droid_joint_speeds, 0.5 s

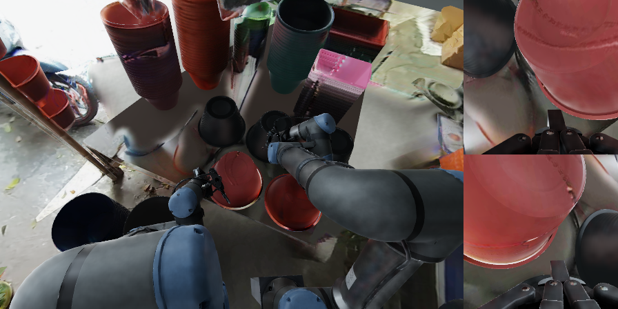R joints -91 -119 -110 -31 125 -124, 600 -197 242, 16 57 -81, 78 43 45, 0. L joints -82 -103 -151 17 75 71, 455 68 243, 56 -17 -81, -78 -43 -46, 0. Camera 126 -4 1070, 47 -4 -88, -4 -100 2

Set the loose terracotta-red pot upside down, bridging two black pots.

[0.01, -0.03, -0.16, 0.31, -0.03, 0.20, 1.00, 0.10, -0.19, 0.02, 0.11, -0.13, 0.21, 1.00]
